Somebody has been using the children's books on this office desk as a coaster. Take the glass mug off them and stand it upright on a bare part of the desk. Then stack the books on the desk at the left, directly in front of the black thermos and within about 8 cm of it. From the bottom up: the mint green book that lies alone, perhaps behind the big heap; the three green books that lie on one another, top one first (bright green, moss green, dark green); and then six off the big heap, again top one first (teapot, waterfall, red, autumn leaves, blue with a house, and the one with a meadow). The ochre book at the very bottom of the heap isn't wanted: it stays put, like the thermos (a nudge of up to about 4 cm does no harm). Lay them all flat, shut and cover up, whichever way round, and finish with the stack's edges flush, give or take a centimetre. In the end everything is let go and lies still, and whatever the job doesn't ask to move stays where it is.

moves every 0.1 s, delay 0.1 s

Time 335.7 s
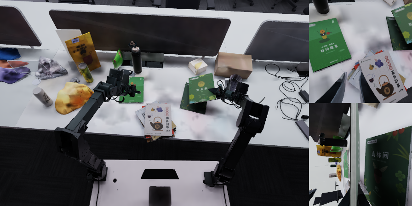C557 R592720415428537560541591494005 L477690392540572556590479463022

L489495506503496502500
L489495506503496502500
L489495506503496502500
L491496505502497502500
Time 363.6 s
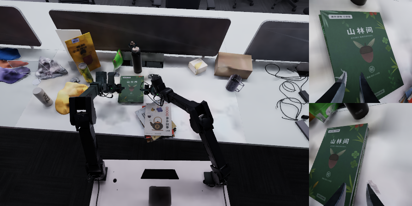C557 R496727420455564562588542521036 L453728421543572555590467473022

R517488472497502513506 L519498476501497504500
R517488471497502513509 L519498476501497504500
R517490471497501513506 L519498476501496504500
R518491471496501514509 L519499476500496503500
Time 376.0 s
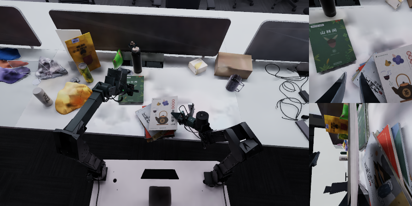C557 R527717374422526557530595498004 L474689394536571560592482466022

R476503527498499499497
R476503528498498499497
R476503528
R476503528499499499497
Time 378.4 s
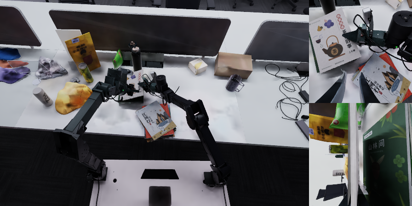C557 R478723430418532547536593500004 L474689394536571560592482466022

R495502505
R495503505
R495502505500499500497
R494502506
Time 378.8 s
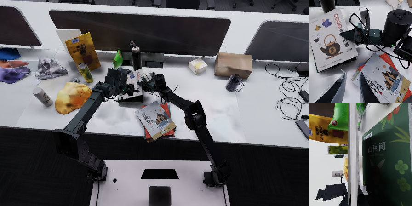C557 R476724432417532547536593500004 L474689394536571560592482466022

R496501503
hold
hold
R499498500
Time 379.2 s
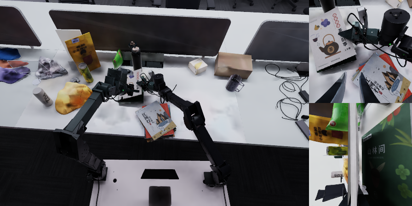C557 R475725433417532546536593500004 L474689394536571560592482466022

hold
hold
hold
hold
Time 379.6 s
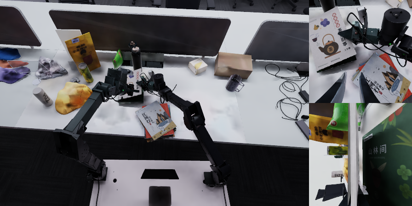C557 R475725433417532546536593500004 L474689394536571560592482466022

R500503496500501500497
R500506493500503500497
R499506493500503500497
R499498496502503500497
R500500498
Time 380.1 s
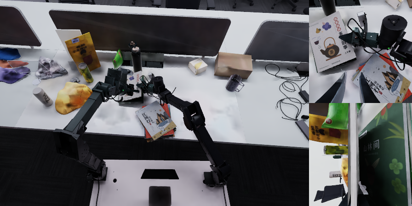C557 R475728431418532548536593500004 L474689394536571560592482466022

R501502500
R501501500500501500508
hold
R501501500499501499514
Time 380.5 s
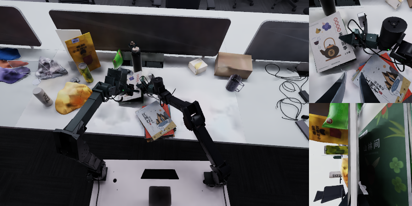C557 R475728430418531548536593500004 L474689394536571560592482466022

R500501500499501497513
R500501500499501495535
R500500500499501494528
R500500500499501493540
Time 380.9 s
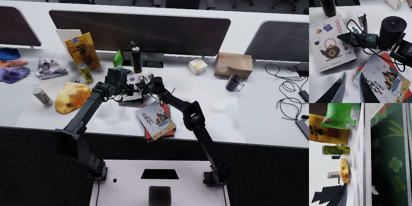C557 R474729430420535548540592499042 L474689394536571560592482466022

R501499501499501492530
R502500502499501492533
R503503502498501492519
R507507502498501492510
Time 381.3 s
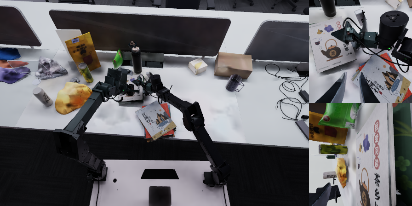C557 R474725430422541548546589500086 L474689394536571560592482466022

R509511501498501492500
R516511501498501492500
R521508502499502493500
R525504502499502494500
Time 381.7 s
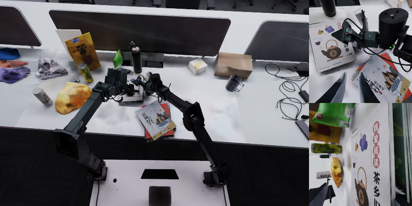C557 R477729429425548546553585498088 L474689394536571560592482466022

R524500504500502496500
R518500503
R516493501
R517488498
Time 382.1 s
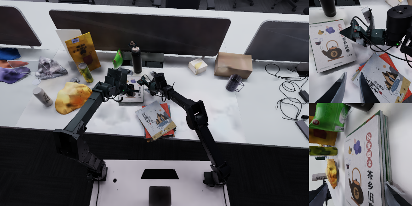C557 R484728430428550548555583497088 L474689394536571560592482466022

R513490499
R508497500
R504505499
R502505498
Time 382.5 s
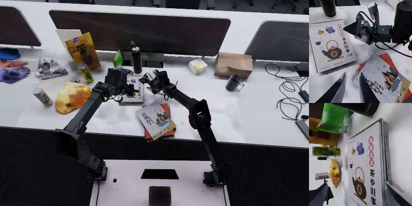C557 R486724431427549549555584498088 L474689394536571560592482466022

R502504499
R502504499
R502503499
R501502499
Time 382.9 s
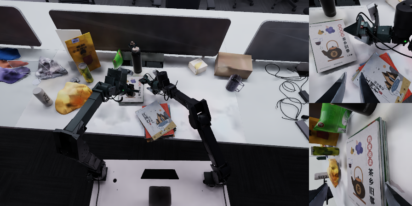C557 R486725430428550548556583497088 L474689394536571560592482466022

hold
hold
hold
R504498497500499500500 L502503498500499500500
R506495494500498500500 L503507495499497500500
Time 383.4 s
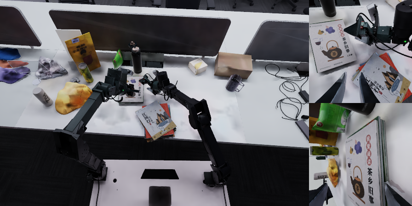C557 R487726429428551547556583497088 L474689393536572560592482466022

R513490485501495501500 L506514490499493500500
R519487479501493502500 L508518486500490500500
R523487475502491503500 L510521484500488500500
R523489474502491504500 L510522485501486499500
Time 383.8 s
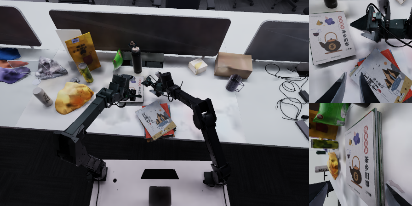C557 R493723422424550541555583500088 L477697387530574561595483474022

R523492472501490504500 L509522485501485499500
R522493471501490503500 L508522484500485499500
R523495470502490503500 L508522484500485499500
R523496470502490503500 L508523484500485500500
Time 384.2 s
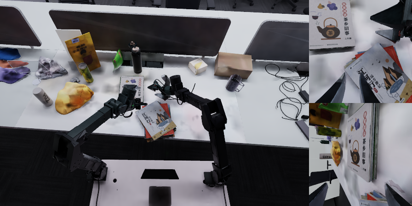C557 R503721410418547532552585506088 L480706379519575564598484490022

R523498471501490503500 L508523484501485500500
R524499471501490503500 L508524484501485500500
R524501470501490503500 L508525483500485500500
R524503469501490503500 L508525483500485500500
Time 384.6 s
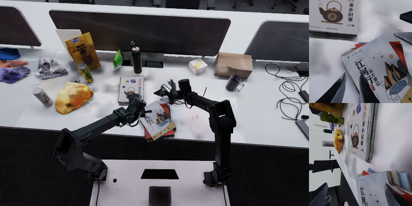C557 R512720400413544523548587512088 L484716372508575565599485505022

R524505468500490503500 L508525483500484500500
R523506469500490503500 L507525483500485500500
R514504479500492502500 L502516489500489501500
R512505482500493502500 L500514490500490501500
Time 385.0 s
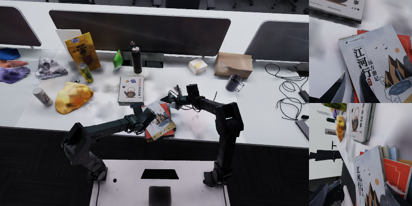C557 R521721390410542514544588517088 L488724366498576565597485520022

R511506481499494502500 L501514491501491501500
R513507481498494502500 L503515490500492501500
R510505485499495501500 L500511492500493502500
R507504487499496501500 L499509494500493502500
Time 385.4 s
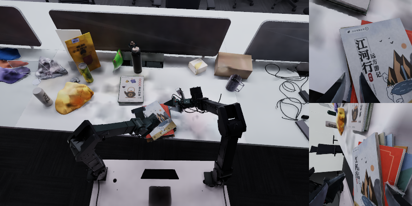C557 R525723385409540509541589520088 L489729362493577564595486528022

R506504488499496502500 L499506495501494502500
R505505490499497502500 L499506496501495502500
R505505491499497501500 L499505496501496502500
R504505491499497501500 L499505497501496502500
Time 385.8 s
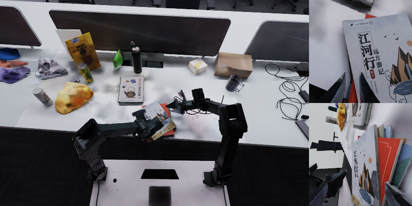C557 R527724382409540506540589522088 L490731360490577563593486533022

R504504491498497502500 L498505497501496502500
R503504492498498502500 L498504498501497502500
R503504493498498501500 L498503498501497502500
R501503495 L497501499
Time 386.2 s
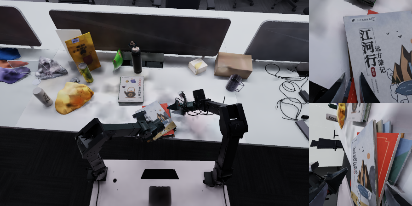C557 R528725380408539504539589523088 L490733359488577563592486535022

R500502496 L497500500
R500501498 L497500501
R500501498 L497500501
R500501497 L496500501
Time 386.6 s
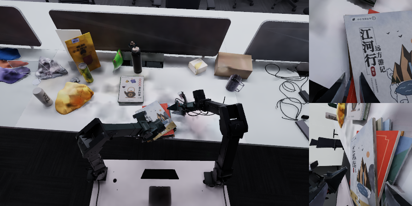C557 R528725380408539504539589523088 L490733359487577563592486536022

R499502498 L497500500
R499502498
R500502499
hold
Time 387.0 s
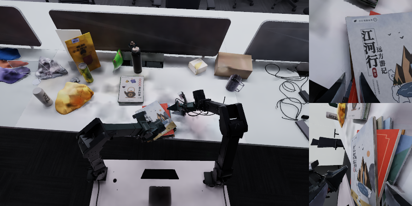C557 R528725379408539503538590522088 L490733359486576563592487537022

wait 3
R501502499 L501503499
R502504497500501500500 L503506498
R502506497 L504508499
R501507500 L503508500
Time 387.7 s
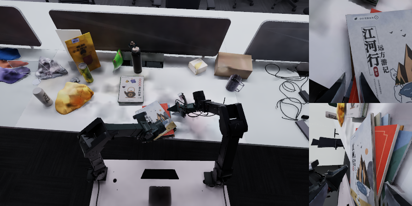C557 R528728377408539503538590521088 L490735358485576563592488537022

R500506502 L502508501
R500506501 L502507501
R501503501 L504504502
L506503503
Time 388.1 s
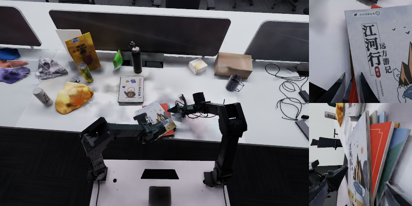C557 R528729378408539503538590521088 L490737359484575564592488537022

L511503505
L515503506
L519503508498501498500
L521503509497501498500
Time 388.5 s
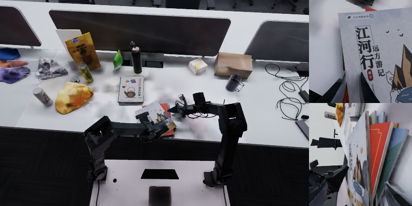C557 R529729378408539503538590521088 L494737361483574565592489537022

L522504509497501497500
L521504508497501496500
L517504505497502497500
L516504504497502497500
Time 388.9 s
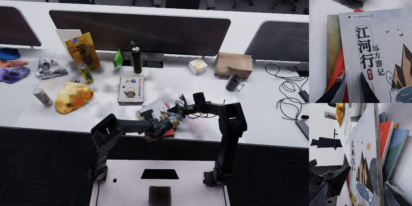C557 R529729378408539503538590522088 L499737365483574565592488537022

L514504503497502497500
L514504502497502497500
L511504501497501497500
L510504500497501497500
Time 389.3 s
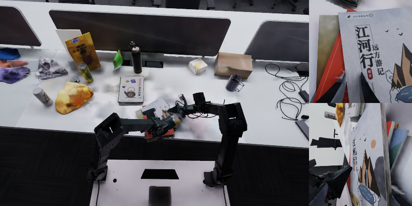C557 R529729378408539503538590522088 L502737367483574565592489537022

R501496501497501505500 L509504499497501497500
R503492502494501510500 L509504499497502497500
R504488502490500515500 L508504499497502497500
R504485502489499517500 L508504499497501496500
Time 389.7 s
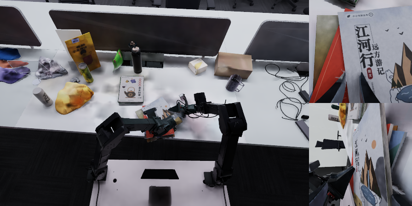C557 R530728379405531503531594516088 L503737367483574565592489537022

R500486499492499512500 L507504499498501497500
R495488497496499508500 L507504499498501497500
R490489494498498505500 L506504499497501497500
R486488491499497505500 L506504498497501497500
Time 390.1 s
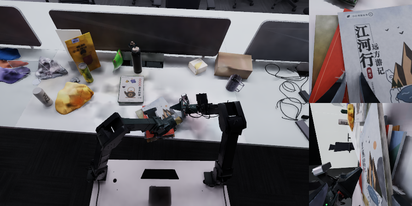C557 R530727380403522503522597509088 L503737367483574565592489537022

R488489492500497503495 L506504498497501497500
R492491494501498502495 L505504498498501497500
R496493496502498500473 L503499498498503497500
R497494496502498499475 L500494498498505497500
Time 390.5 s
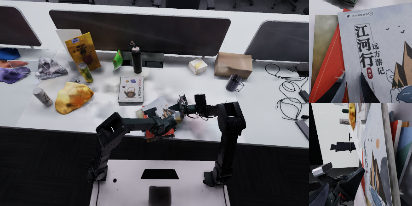C557 R528726379403522503522597508074 L503736368484574565592488537022

R497495496503497498460 L493482502498509498500
R498497497504498498468 L487472506500513499500
R499499499503499497480 L484466510503513500500
R500499500503500497474 L483466514503513500500
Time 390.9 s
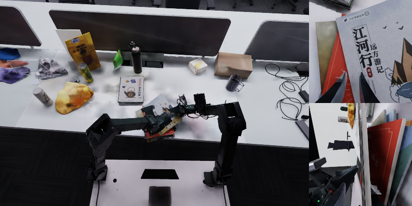C557 R527726378403525502525596512030 L499729369495576565596485526022

R500498500503500497478 L482467515502513500500
R500498499503499498488 L481466517503514500500
R499497499 L487476512502510501500
R499496499501500499494 L488477512502511501500
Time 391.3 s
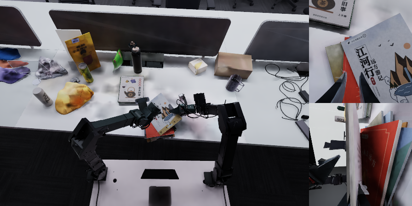C557 R528727378404528502528595514005 L493718374505575566598483511022

R499496500501500499495 L485474514502512501500
R499495499 L479466518503513500500
R499496499 L486475513503510501500
R499496499 L487476512502511501500
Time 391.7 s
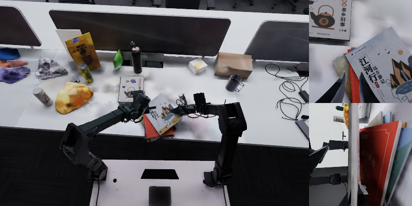C557 R528726378404529502530594514004 L487710380514574566598482498022

R499496500 L485474514501513500500
R500497500 L480467519503513500500
R500498500 L487476513503511500500
R500494499 L489479510502511501500
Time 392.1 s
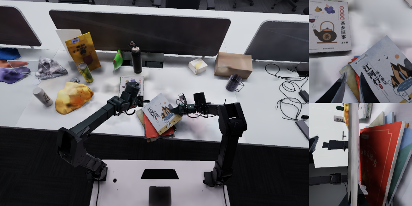C557 R527726378404529502530594514004 L482701386524573564597481485022

R500491500 L488479511501510501500
R500491500 L487477513502509500500
R500493500 L489484509501508500500
R500494499 L493487506501507500500
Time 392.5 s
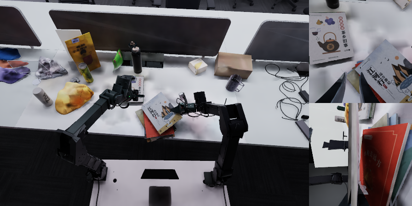C557 R528723378404529502529594515004 L477694390531572562595481475022

R500496500 L495490505501505501500
R500491500 L493487507502506501500
R500486500 L490483510502508500500
R500489500 L492486507502506500500
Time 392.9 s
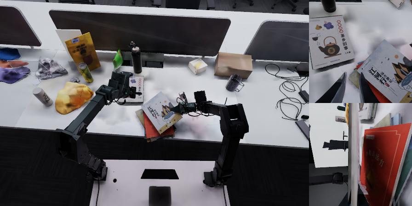C557 R528720378404529502529594515004 L475690393536572560593481468022

R500495500 L497493502501503500500
R500500499 L501498499
L500497500
L500496500
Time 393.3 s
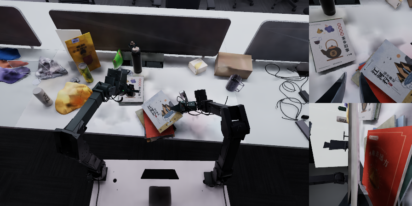C557 R527719378404529502529594515004 L474690394537572559592481466022

L500496500
L500497500
L500498500
L500498500
L500498500
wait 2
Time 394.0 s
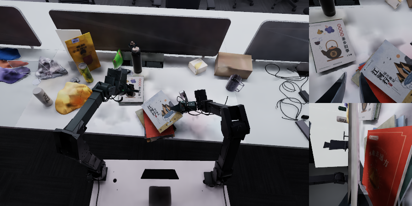C557 R527719378404529502529594515004 L474689394537571559592481466022

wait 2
R496500503
R493499506500502500497
R485497514500505500497
R480497522500508500497
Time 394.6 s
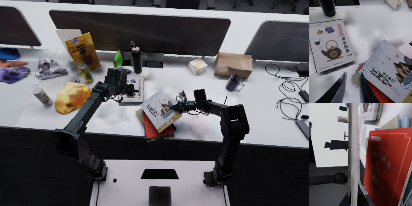C557 R525718380404528503528595514004 L474689394537571559592481466022

R475499528501510499497
R474501531500511498497
R474501533501512498497
R475501534501512499497
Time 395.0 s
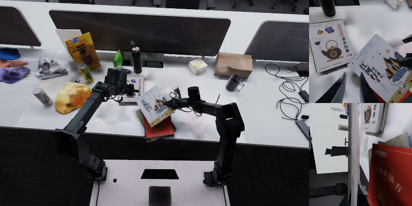C557 R515717388405528511529595511004 L474689394537571560592481466022

R475501534501513499497
R475500534502513499497
R474499534502513500497
R474499535502513500497
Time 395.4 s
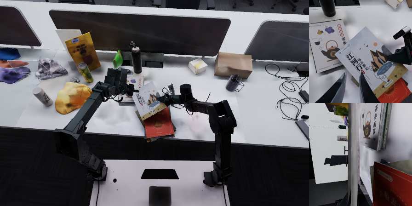C557 R505719397406529521531595507004 L474689394537571560592481466022

R475499535502513500497
R475498535502513499497
R475498535503514500497
R475498535502514500497
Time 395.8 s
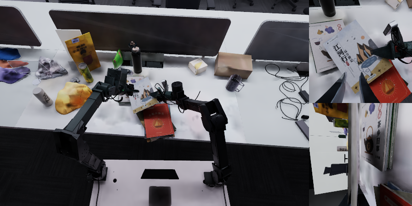C557 R494719407409529530532595504004 L474689394537571560592481466022

R475500535502514500497
R477499534502513500497
R487499525502511500497
R490501522502510500497
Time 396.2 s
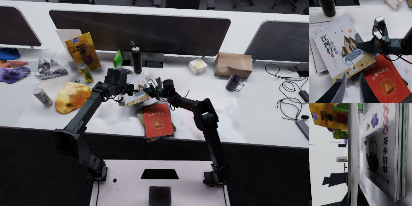C557 R485721416412530538532595500004 L474689394537571560592481466022

R490501523503510500497
R489500523503510500497
R491499519502509500497
R496497516502508500497
